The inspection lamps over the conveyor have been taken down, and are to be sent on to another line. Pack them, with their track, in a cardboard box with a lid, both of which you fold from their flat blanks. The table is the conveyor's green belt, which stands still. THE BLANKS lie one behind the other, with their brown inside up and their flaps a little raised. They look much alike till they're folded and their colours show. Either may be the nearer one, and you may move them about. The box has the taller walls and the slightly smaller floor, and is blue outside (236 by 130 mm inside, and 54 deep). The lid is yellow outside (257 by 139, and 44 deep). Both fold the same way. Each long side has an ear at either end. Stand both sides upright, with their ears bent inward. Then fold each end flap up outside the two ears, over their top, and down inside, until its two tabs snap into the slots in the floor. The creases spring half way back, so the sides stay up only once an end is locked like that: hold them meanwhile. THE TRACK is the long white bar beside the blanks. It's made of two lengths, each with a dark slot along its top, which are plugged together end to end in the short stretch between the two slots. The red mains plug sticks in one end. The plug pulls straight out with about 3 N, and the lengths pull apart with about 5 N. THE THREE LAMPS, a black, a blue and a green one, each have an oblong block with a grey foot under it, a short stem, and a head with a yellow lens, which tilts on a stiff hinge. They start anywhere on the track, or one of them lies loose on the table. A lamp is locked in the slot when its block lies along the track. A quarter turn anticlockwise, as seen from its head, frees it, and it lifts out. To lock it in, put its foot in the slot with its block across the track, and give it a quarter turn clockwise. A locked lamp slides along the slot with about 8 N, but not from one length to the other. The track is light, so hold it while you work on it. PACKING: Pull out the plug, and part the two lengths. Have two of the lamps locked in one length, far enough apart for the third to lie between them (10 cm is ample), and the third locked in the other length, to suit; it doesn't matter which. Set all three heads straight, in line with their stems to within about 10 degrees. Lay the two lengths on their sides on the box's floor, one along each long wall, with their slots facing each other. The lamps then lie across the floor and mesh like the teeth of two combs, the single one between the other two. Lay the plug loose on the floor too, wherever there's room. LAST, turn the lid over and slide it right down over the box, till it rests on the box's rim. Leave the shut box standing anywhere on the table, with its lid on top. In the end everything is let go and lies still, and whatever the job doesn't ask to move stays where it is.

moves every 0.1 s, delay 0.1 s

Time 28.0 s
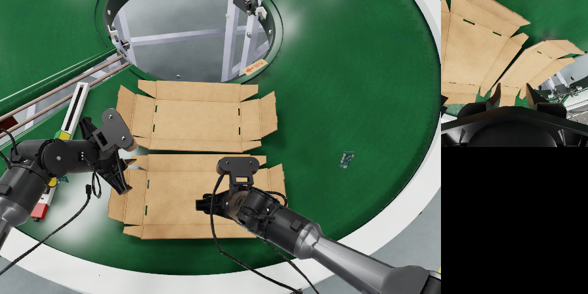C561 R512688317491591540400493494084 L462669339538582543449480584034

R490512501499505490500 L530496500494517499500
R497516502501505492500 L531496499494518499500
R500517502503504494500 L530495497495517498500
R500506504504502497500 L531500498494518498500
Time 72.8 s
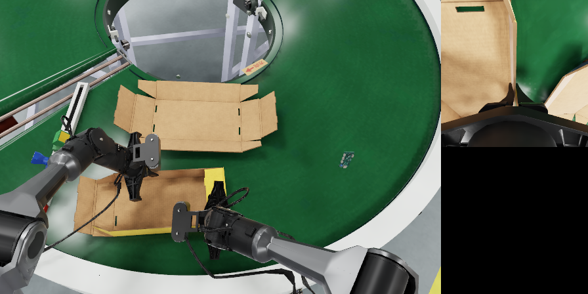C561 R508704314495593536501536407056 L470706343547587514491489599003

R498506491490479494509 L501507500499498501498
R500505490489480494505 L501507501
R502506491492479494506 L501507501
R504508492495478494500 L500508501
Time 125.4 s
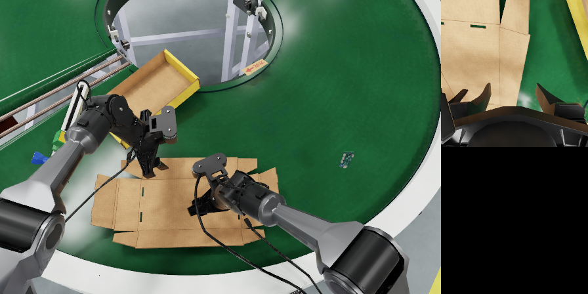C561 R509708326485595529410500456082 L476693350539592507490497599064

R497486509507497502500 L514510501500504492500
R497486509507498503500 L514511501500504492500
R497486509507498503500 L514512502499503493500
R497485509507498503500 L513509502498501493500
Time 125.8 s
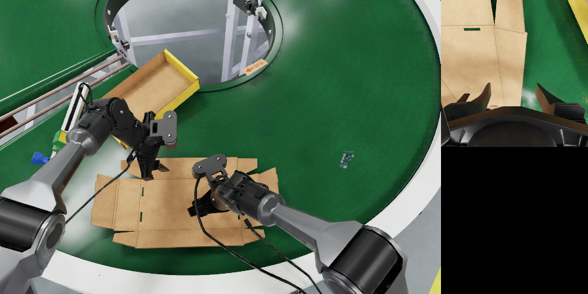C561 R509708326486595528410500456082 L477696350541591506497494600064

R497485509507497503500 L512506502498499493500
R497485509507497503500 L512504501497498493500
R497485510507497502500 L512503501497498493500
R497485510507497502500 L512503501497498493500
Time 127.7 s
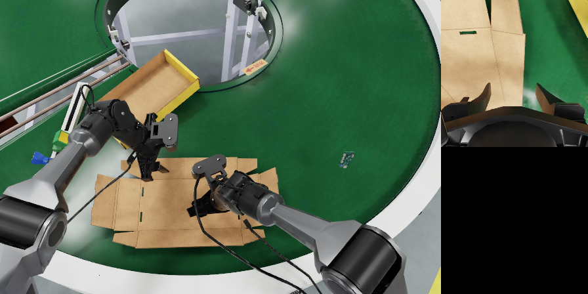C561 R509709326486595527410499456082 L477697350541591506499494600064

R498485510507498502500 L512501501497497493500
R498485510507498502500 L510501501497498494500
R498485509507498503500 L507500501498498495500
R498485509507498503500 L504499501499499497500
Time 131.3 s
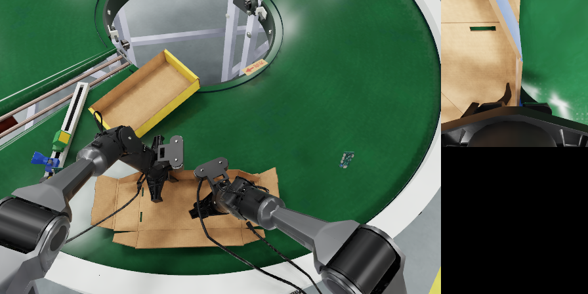C561 R510712327485594531410500456082 L482709342546588505496497600004

R510511498500497496500 L503498500498501499500
R510511497500497495500 L503497501499500499496
R510512496500497495500 L502496502500500499500
R510512496500497495500 L502497501
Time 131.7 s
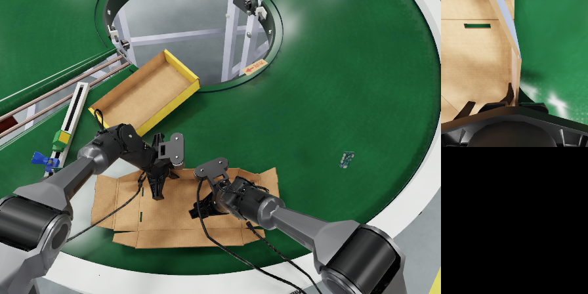C561 R510712327485594531410500456082 L483709343547588506493497600003

R510512496500496495500 L502497500
R510512496499496495500 L502497500
R510512496499496495500 L502497501
R510512496500497495500 L502497500
R510512496499497495500 L502497500
R510512496499497496500 L502497500
R510512496500496495500 L502497500
R510512496499497495500 L502497500
R510512496499497496500 L502497500
R510512496499497495500 L502497500
R510512496499497495500 L502497500
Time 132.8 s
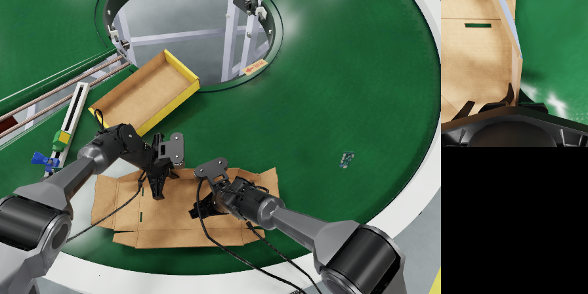C561 R510712327485594531410500456082 L483709343547588505493497600003

R510512496499497495500 L501497500
R510512496499497495500 L501498500
R510512496499497495500 L501498500
R510512496499497495500 L500498499
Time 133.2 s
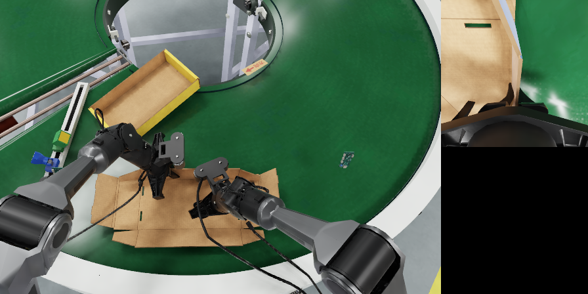C561 R510712327485594531410500456082 L483709344547588505495497600003

R510512496499497495500 L500498499
R510512496499497495500 L500498499
R510512496499497495500 L500498499
R510512496500497495500 L500498499
R510512496499497495500 L500498499
R510512496499497495500 L500498499
R510512496499496495500
R510512496499496495500
R510512496499496495500
R506498501503496498500 L501498502501499499498
R501485506506495501500 L501498504
R496473510509495504500 L502498506502498499498
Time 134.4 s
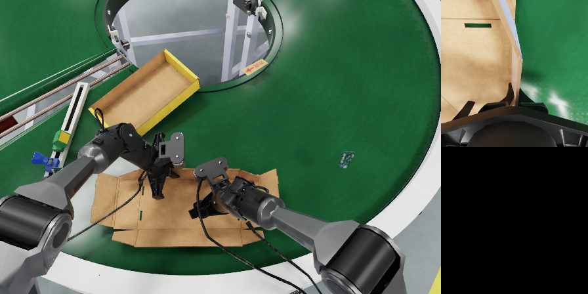C561 R509711327485594531410500455082 L483708344547588505496496600003

R495470511510496505500 L501499506501497499498
R495459513509497504488 L500501506500495500498
R495450515508497503488 L499503505499494500498
R495451514507497503494 L499504504498494500498
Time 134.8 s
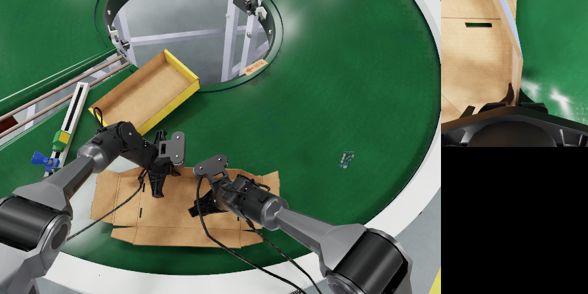C561 R508705328483593534412500453072 L484707344548587506499493600003

R499454519507497503500 L499504504498494500498
R502457523506497502500 L499504504498494500498
R505464531507497502500 L496508502497494502498
R506471537507497502500 L494511500497495503498
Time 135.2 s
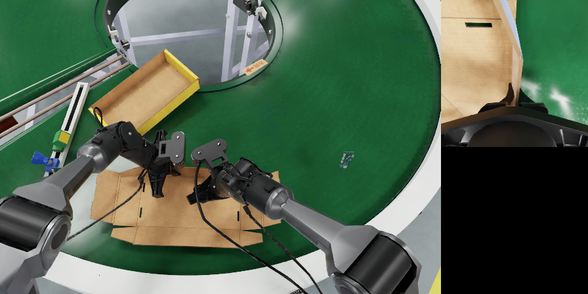C561 R508695333481592534412500452071 L484707344549587506499493600003

R506481540507497501500 L483511500497493503498
R507487541506497501500 L473511500497491502498
R505491528505498501500 L467512499497489502498
R503491515504498501500 L467511500498489502498
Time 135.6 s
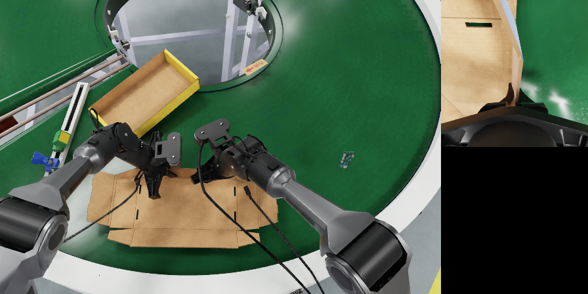C561 R509694344480592534413500450071 L479707343547588506495496600003

R501490507504499501500 L474509501498490502498
R500490505504499501500 L478510501498492502498
R500490506504500501500 L481512500498493502498
R500490506504500501500 L482513499498494502498
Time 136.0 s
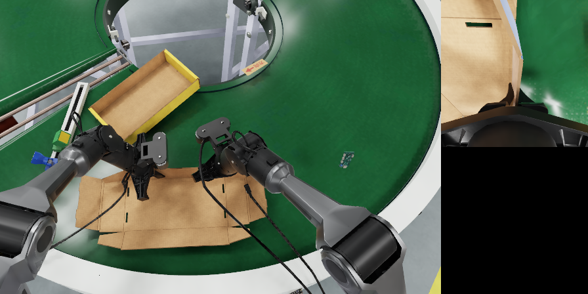C561 R510697343481593531413499450071 L472708343547588509490496599003

R500489506504500501500 L485513499498494502498
R500489505504499501500 L488514498497495503498
R500489505504499501500 L490516497497496503498
R500490505504499501500 L491518496496496504498
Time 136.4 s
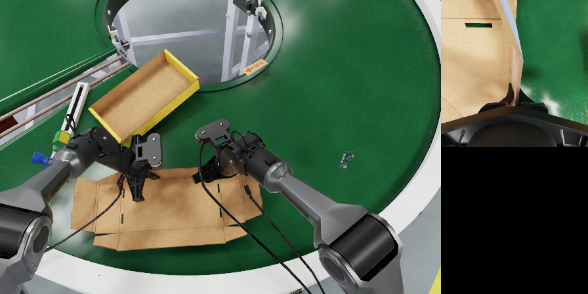C561 R510698342483594529413499451071 L470708342547588509488496599003

R500490505504500501500 L490519495496497504498
R499489506505500502500 L490518495496497504498
R499487506505499502500 L491518496496497504498
R499486507506499502500 L491518496496497504498
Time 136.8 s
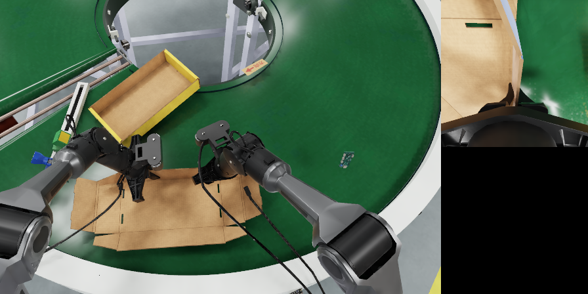C561 R510699342483595528413499451071 L470708342547588509488496599003

R499486507506499502500 L491518495496497504498
R500486507506499501500 L491518496496497504498
R500486507506499501500 L491518496496497504498
R500486507506499502500 L491518495496497504498
R500486507506499501500 L491518496496497504498
R500486507506499501500 L491518496496497504498
R500486507506499502500 L491518496496497504498
R500486507506499501500 L491518495496497504498
R500486507506499501500 L491518495496497504498
R500486507506499502500 L491516496497497503498
R500486507506499501500 L491516496497497503498
R500486507506499501500 L491517496496497504498
R500486507506499502500 L492516496496497503498
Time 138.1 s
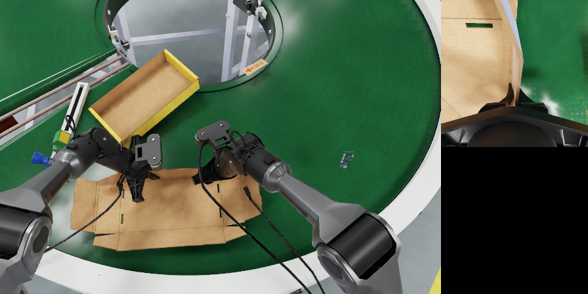C561 R510699342483595528413498451071 L470709342546588510488496599003

R500486507506499501500 L492516496496497503498
R500486507506499501500 L492516496496498503498
R500486507506499502500 L492516496496497503498
R500486507506499501500 L492516496496497503498
R500486507506499501500 L492516496496497503498
R500486507506499501500 L491516496496497503498
R500486507506499501500 L491516496496497503498
R500486507506499501500 L492516496497498503498
R500486507506499501500 L492516496497498503498
R499479511509498502500 L494511498497495502498
R497472514512498503500 L496507501497493500498
R497487514511498503500 L496507500497494501498
R496502513510498503500 L495508500497495501498
R498508498508498502500 L495508500497495501498
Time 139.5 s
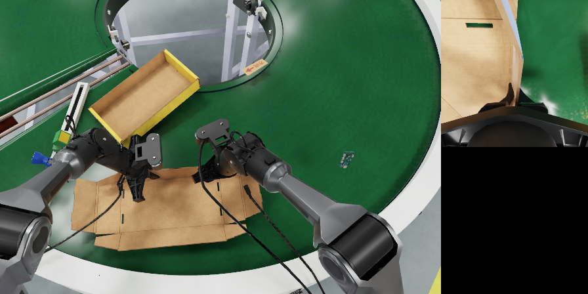C561 R509699344481593532413499450071 L470709343546588510486496599003

R499509484505498501500 L495507500498495501498
R499503473504499501500 L495507501498495501498
R498494468505499502500 L495507502498495501498
R497479474506499503500 L495507501498495501498
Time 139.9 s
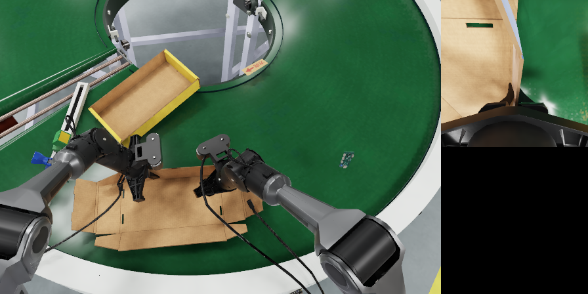C561 R511705334483594530413501450071 L470709343546588511485496599003

R497469481506499503500 L496508500498496501498
R497467484506499503500 L496508499498496501498
R500470480505499502500 L496508498497496501498
R502482472504499501500 L496508499497496501498
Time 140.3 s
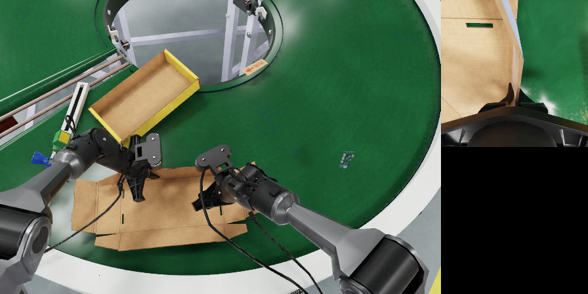C561 R510697326481593532414499450071 L470709343546588511485496599003

R504492467503499500500 L496508499497496501498
R504498464 L496508499497496501498
R503499464503499500500 L496508499497496501498
R503499465503499501500 L496508499497496501498
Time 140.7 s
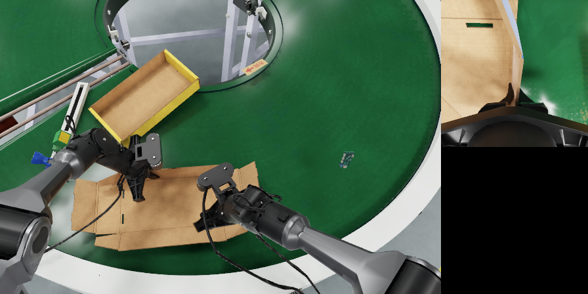C561 R512697313482593531414500450071 L470709343546588511484496599003

R502499465503499501500 L496507498498497501498
R502500471501503500500 L496507497
R501502478498507500500 L496508497
R503504484494513499500 L497508497
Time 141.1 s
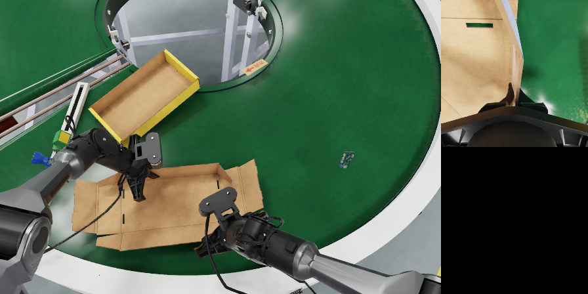C561 R513697302483594530412499453071 L470709343546588511483496599003

R504506486492516499500 L497508497
R503507486490518499500 L496507497
R501508487489518498500 L496508497
R502509487488518498500 L497508497
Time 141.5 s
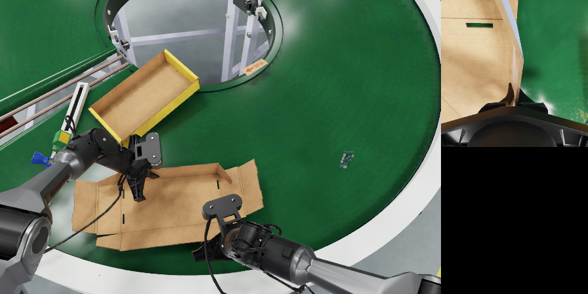C561 R514699296490597521404495474071 L470709343546588512483496598003

R502510486488519497500 L497507497
R503520490491513498500 L497507497
R503529494495508498500 L497507497
R503529501498503498500 L497508497
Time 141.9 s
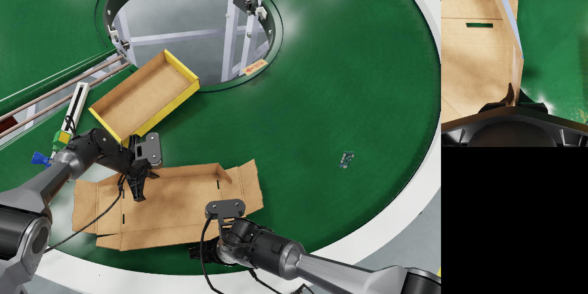C561 R514703292494599513401495488071 L470709343546588512483496598003

R503526506 L497508497
R501515515502500500500 L498509491496502501498
R500508523503500501500 L499510485494504501498
R499500525503499501500 L499510484494505501498
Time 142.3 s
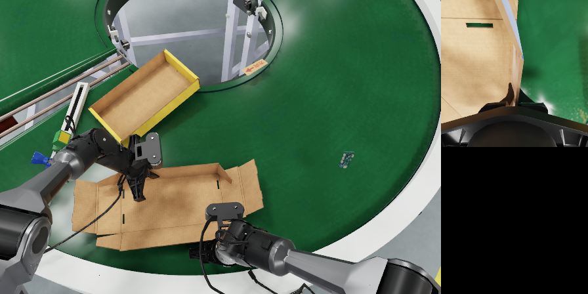C561 R514709295494599513401495491071 L470709343546588512483496598003

R498495524504498501500 L499511484494505502498
R499490520503498500500 L499510485494505502498
R501488517 L499510486495504501498
R501486519 L499510486495504501498
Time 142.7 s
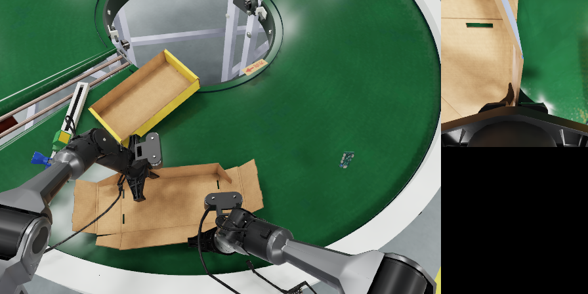C561 R512707300493599514401494489071 L470709343546588512483496599003

R501486522 L499510486495504501498
R502490523 L499510486495504501498
R502494522 L499510485494504502498
R502497519 L499510485494504502498
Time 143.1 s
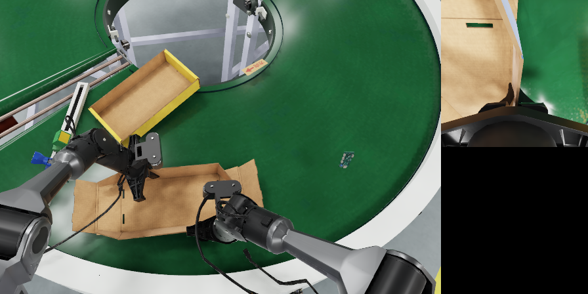C561 R511703306492599514401494489071 L470709343546588512483496599003

R503499514 L499510485494504501498
R503499512503500500500 L498510485494504501498
R503499513 L499510485494505501498
R502498515 L499510485494505502498
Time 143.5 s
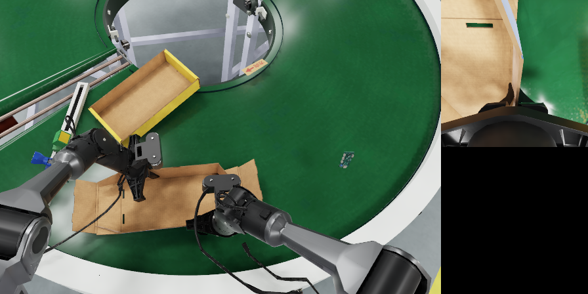C561 R511703308492599514401494489071 L470709343546588512483496599003

R502498517 L499510484494505502498
R502498515 L499510484494505501498
R502498512 L499510484494505501498
R503498510 L499510484494505502498
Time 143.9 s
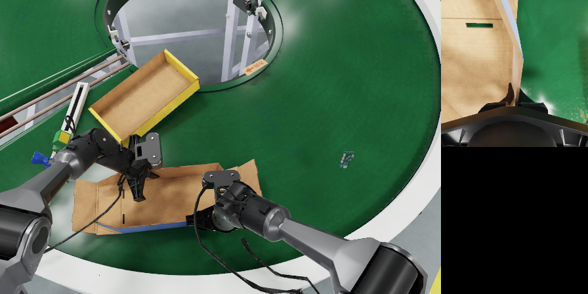C561 R511703310492599514401494488071 L470709343546588512483496599003

R503498509 L499510484494505502498
R503498508 L499510484494505501498
R503498508 L499510484494505501498
R503498508 L499510484494505502498
R503498508 L499510484494505502498
R503498508 L499511484494505501498
R502498508 L499510484494505501498
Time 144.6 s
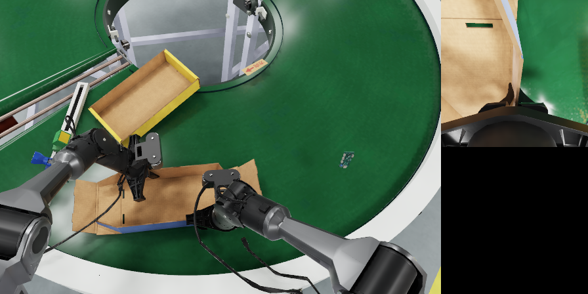C561 R511703311492599514401494489071 L470709343546588512483496599003

R501499506 L499510484494505502498
R501499505 L499510484494505502498
R501499504 L499510484494505501498
R501499504 L499510484494505501498
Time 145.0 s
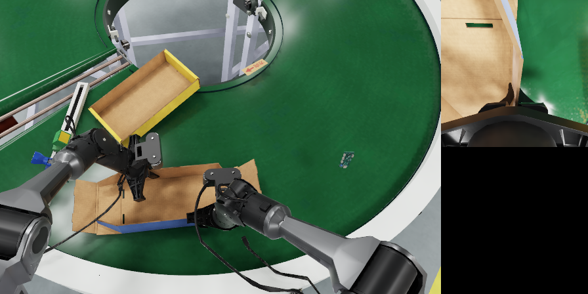C561 R512703311492599515401494489071 L470709343546588512483496599003

R501499504 L499510484494505502498
R500499504 L499510484494505502498
R500499504 L499510484494505501498
R500499504 L499510484494505501498
R500499503 L499510484494505502498
R500499503 L499510484494505502498
R500499503 L499510484494505501498
R500499503 L499510484494505501498
R500499503 L499511484494505502498
R500499503 L499510484494505502498
R500499502 L499510484494505501498
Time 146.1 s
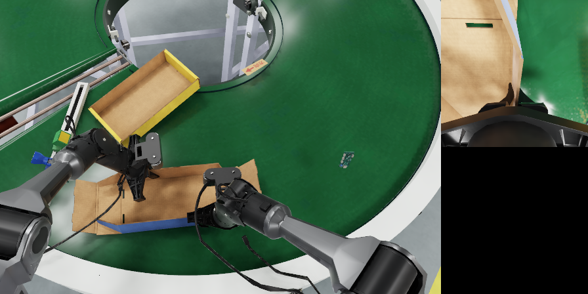C561 R512703312493599515401494489071 L470709343546588512483496599003

L499510484494505501498
L499510484494505502498
L499510484494505502498
R499503498502495500500 L499510483494505501498
R498506495503490500500 L499510483494506501498
R497506498507484501500 L499511482494507502498
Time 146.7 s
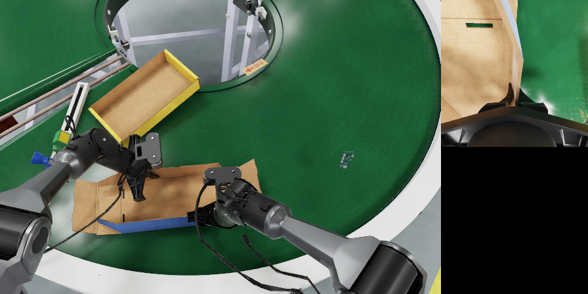C561 R512703313492598517401494486071 L470709343546588511483496599003

R497503500510481501500 L499511482493508502498
R496500503512479502504 L500511481493508501498
R495499504512479503500 L500511481493509501498
R495499505513479503500 L500511480493509502498
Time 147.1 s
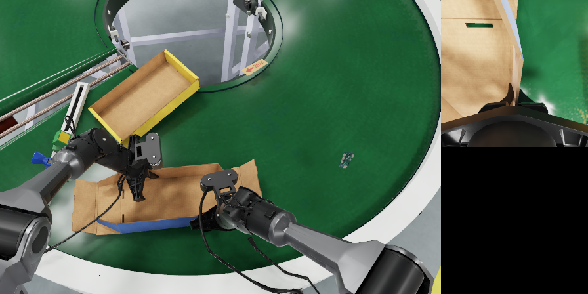C561 R512705314486596525406495465074 L470709343546588511484496599003

R494498507513479504500 L500511480493508502498
R494497508514480504500 L500511480493508501498
R494496509514480504500 L500511480493508502498
R494495509514480504505 L500511479493509502498
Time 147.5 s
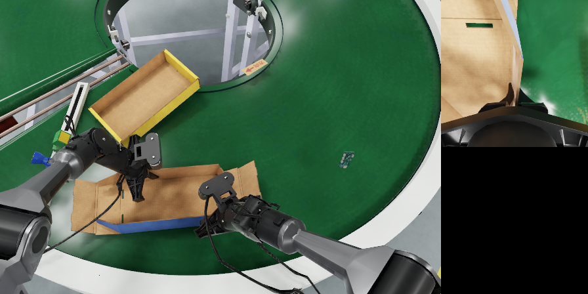C561 R511705316476591533417498445074 L470709343546588511485496599003

R494495510514480505505 L500511479493509502498
R496496503509493503500 L500511480493508502498
R497498496504506502500 L500511480493508501498
R500499492500518501492 L500511481493508501498
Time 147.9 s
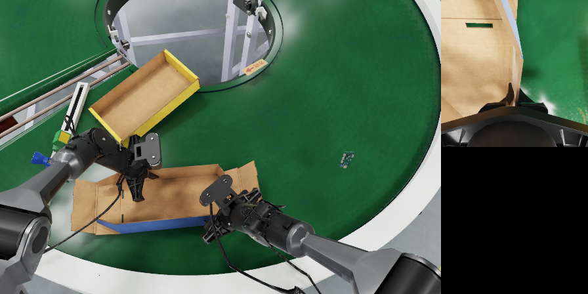C561 R511705317471587539424504435079 L470709343546588511485496599003

R503500490498521500492 L500511482493508502498
R505500490498524499491 L500510482494507502498
R508500491498525497495 L500510483494507501498
R509500492498525497493 L500510484494506501498
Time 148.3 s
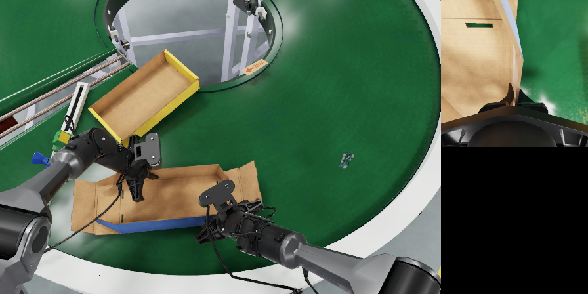C561 R512705314481588544411504454068 L470709343546588511485496599003

R509500493498525496495 L499510484494506501498
R510501492498525496493 L500510485494506501498
R511501492498525495495 L500510485495506501498
R514502493501524495500 L500510485494506501498
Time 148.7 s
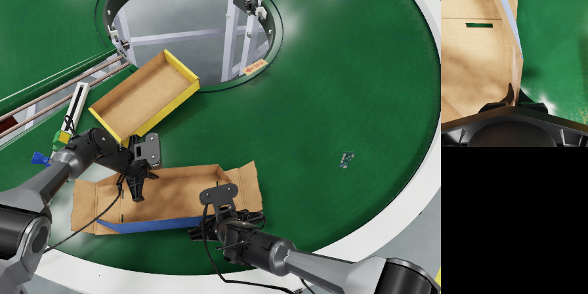C561 R512704312492588546402502479059 L470709343546588511485496599003

R517502494502521495500 L500510485494506501498
R518502495503517495500 L500510485495506501498
R519502496504514495506 L500510485494506501498
R520503497504513494506 L500510485494506502498
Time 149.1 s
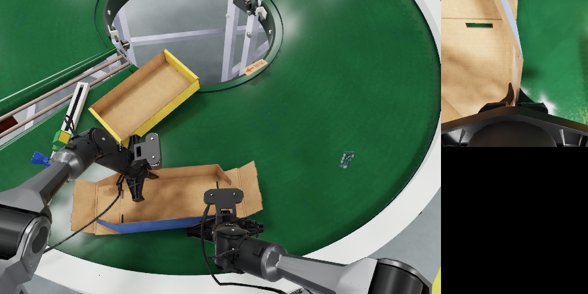C561 R513704311499588548400501498061 L469709343546588510485496599003

R522503497504513494500 L501510485494506502498
R522503497504513494500 L500510485494506501498
R521503498503509493500 L500510485495506501498
R519503498502506492500 L500510485495506502498
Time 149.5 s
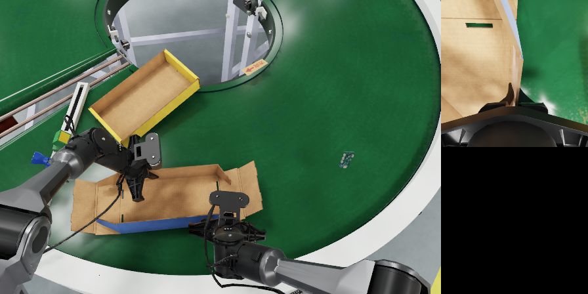C561 R515704311503586551401497510064 L469709343546588510485496599003

R518503498502503491500 L500510485495506502498
R518503498501502491500 L499510485495506501498
R517503499501502491500 L500510485494506501498
R517503499501502491500 L500510485495506502498
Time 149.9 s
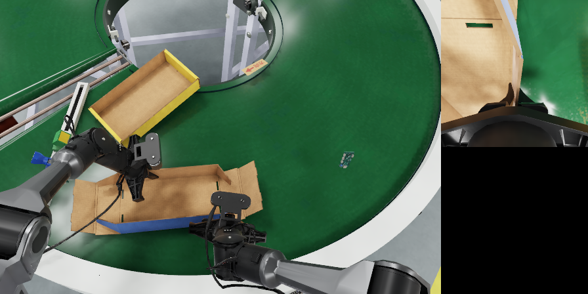C561 R515704311503586551401497510064 L469709343546588510485496599003

R517502499501502491500 L500510485495506502498
R517502499501502491500 L500510485494506501498
R517503499501502491500 L500510485495506501498
R517503499501502491500 L500510485495506502498
R517503499501502491500 L500510485495506502498
R517503499501502491500 L499510485494506501498
R517502499501502491500 L499510485494506501498
R515502499501502492500 L500510485495506502498
R511502499500501494500 L501510485495506502498
